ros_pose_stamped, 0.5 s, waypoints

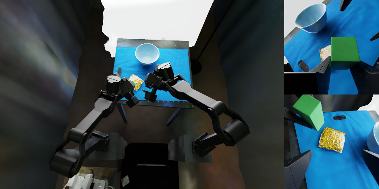R 323 30 111, 40 61 -68, 92 -32 24, 86. L 303 118 105, 66 -44 -61, -71 -64 -31, 24. Camera -47 57 878, 37 0 -93, 3 -100 1
right_pose: {position: {x: 0.3234, y: 0.0297, z: 0.1108}, orientation: {x: -0.721, y: -0.568, z: -0.376, w: 0.129}}
right_gripper: {position: 0.0860}
left_pose: {position: {x: 0.3035, y: 0.1180, z: 0.1053}, orientation: {x: 0.791, y: -0.425, z: 0.439, w: 0.040}}
left_gripper: {position: 0.0237}

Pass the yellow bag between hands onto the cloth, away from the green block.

right_pose: {position: {x: 0.3453, y: 0.0600, z: 0.0511}, orientation: {x: -0.814, y: -0.469, z: -0.295, w: 0.174}}
right_gripper: {position: 0.0859}
left_pose: {position: {x: 0.2917, y: 0.1895, z: 0.0709}, orientation: {x: 0.909, y: -0.144, z: 0.386, w: 0.063}}
left_gripper: {position: 0.0000}
